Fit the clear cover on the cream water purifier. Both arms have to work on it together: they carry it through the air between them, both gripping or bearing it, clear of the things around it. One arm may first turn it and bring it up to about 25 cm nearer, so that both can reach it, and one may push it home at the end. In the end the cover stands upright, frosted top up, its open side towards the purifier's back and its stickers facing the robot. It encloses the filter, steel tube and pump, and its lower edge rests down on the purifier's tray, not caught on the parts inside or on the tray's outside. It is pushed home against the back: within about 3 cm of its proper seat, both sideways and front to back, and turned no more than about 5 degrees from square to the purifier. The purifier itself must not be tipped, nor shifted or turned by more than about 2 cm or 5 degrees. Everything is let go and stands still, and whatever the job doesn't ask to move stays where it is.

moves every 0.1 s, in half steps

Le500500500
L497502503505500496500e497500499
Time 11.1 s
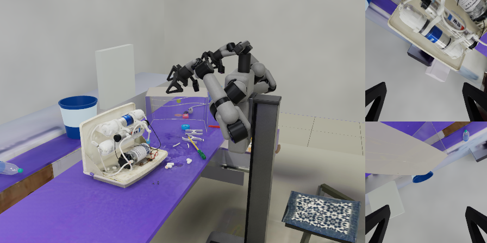C521 R532606753428563528439461431089e630634753 L484606636428562530498542409089e556635569

L494500507509502494500e494502500
L489498511512504493500e487502501
L488494513516504491500e484502502
L485490517521504489500e481504501
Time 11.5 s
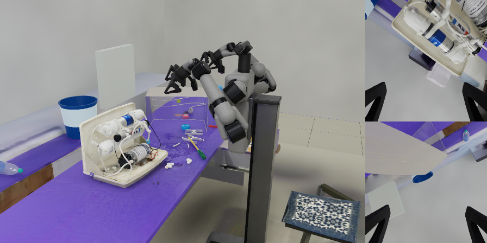C521 R532606753428563528439461431089e630634753 L482606638432564535499548412089e553635569

L484488519525504488500e479504502
L480486521527506487500e477504503
L479482524529508486500e474504504
L478480526533506485500e469504504
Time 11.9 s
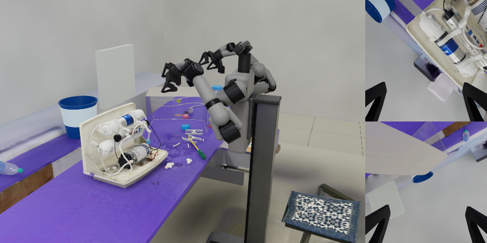C521 R532606753428563528439461431089e630634753 L477604642440563549502562422089e548635569

L478476531534506482500e467504505
L477476533535508479500e464502506
L476472536535510479500e460500508
L477470538537510479500e460498508
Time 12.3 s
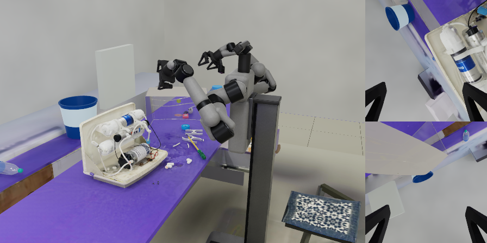C521 R532606753428563528439461431089e630634753 L472601649452558566508578437089e540635571

L475468540538508476500e459496510
L477468544536508472500e457494511
L478468546534510471500e453492513
L479466550532510472500e454488514
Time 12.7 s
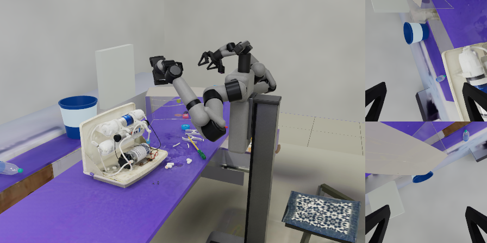C521 R532606753428563528439461431089e630634753 L468597658468550581522587455089e532634573

L481468553531510470500e454486514
L484470556528510469500e455484516
L487472559525510466500e456482518
L491476562522510465500e456478518
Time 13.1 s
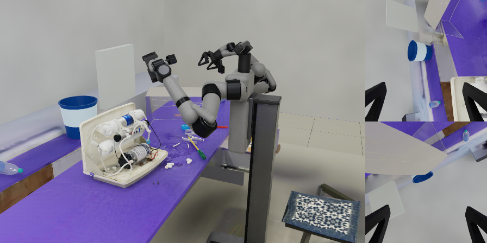C521 R532606753428563528439461431089e630634753 L465594670486541590540586468089e523630576

L497480566520510464500e458476519
L500486569515508463500e461474520
L505490571512508465500e463472521
L512496571508508467500e465470521
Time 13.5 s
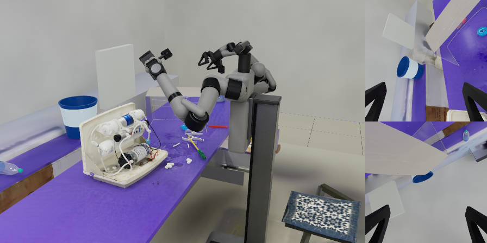C521 R532606753428563528439461431089e630634753 L465593685502534594560575471089e515625580

L517504569503506466500e468468522
L524512568499506466500e470466523
L530518568495506467500e472464522
L535524564492506469500e475464523
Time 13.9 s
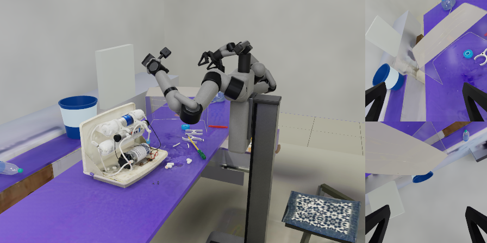C521 R532606753428563528439461431089e630634753 L471599698515535592575557466089e510618584

L539528558488504470500e479464522
L541536552485504474500e482464520
L545540546484502476500e484464519
L544544540482502477500e488464518
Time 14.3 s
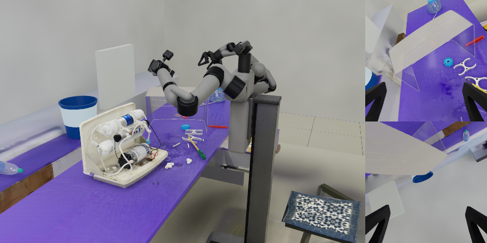C521 R532606753428563528439461431089e630634753 L480608708525542587583538458089e506612588

L548548532478502479500e490466517
L545550525477500481500e492468516
L544550519479498485500e495468515
L542550513479498487500e496470512
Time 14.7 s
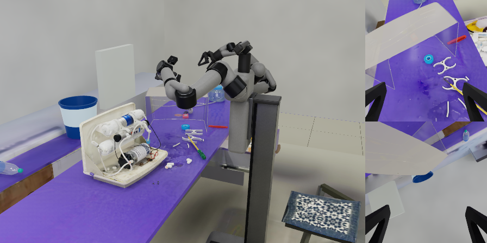C521 R532606753428563528439461431089e630634753 L489619713532552580586520453089e505605591

L540548508480500489500e498474512
L536544503481500490500e498476512
L532542498481498490500e499478509
L526538496484498492500e501482508
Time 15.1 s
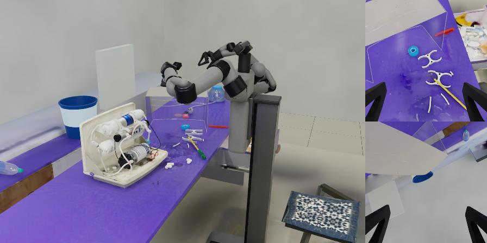C521 R532606753428563528439461431089e630634753 L497628713536560572587507451089e505601593

L522532495487498495500e500484506
L517526495488498496500e500488506
L514520497490498497500e500492504
L509512501e500496504
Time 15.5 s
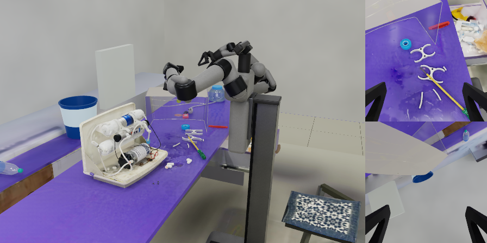C521 R532606753428563528439461431089e630634753 L500633712537564568587502451089e505598594

L504506500e501498502
hold
hold
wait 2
L518514517502492499500
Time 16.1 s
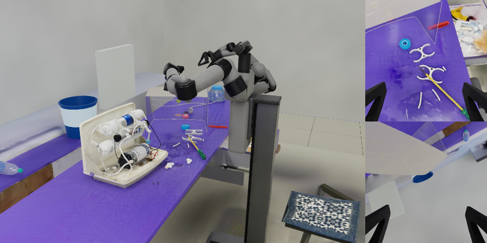C521 R532606753428563528439461431089e630634753 L500634712535564568588502453089e505599595

L535524533504486498500
L567536553507484495493
L576544564509480494493
L588552572509478494490e472556563
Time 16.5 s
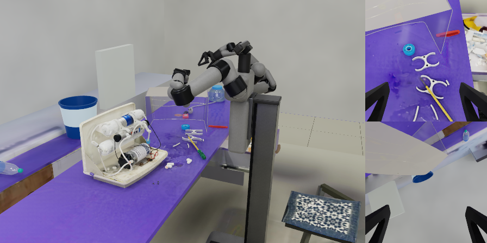C521 R532606753428563528439461431089e630634753 L510642723525561576594502467081e501607602

L594550576511476495495e474562580
L593546581512474497492
L589540585514474497495
L589552580511474491491
